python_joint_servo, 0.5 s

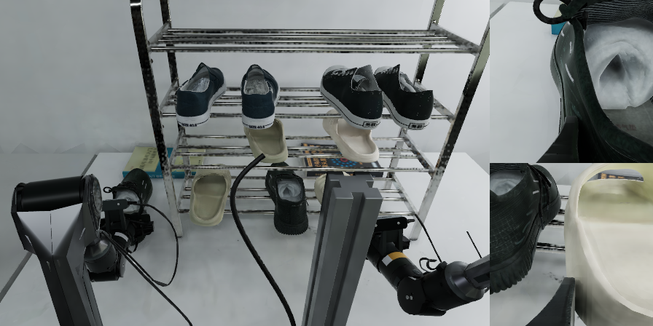R joints 39 80 -10 36 -57 -14, 308 -191 133, 96 15 -24, 15 -99 1, 84. L joints 16 104 -24 8 -60 -6, 396 375 82, 95 14 -29, 15 -99 1, 76. Camera -242 69 678, 83 0 -56, 1 -100 0
right.servo_j([0.685, 1.405, -0.181, 0.624, -0.990, -0.238])
right.gripper.move(0.084)
left.servo_j([0.277, 1.815, -0.411, 0.133, -1.049, -0.105])
left.gripper.move(0.076)

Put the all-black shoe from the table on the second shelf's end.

right.servo_j([0.686, 1.761, -0.486, 0.727, -1.070, -0.236])
right.gripper.move(0.043)
left.gripper.move(0.036)
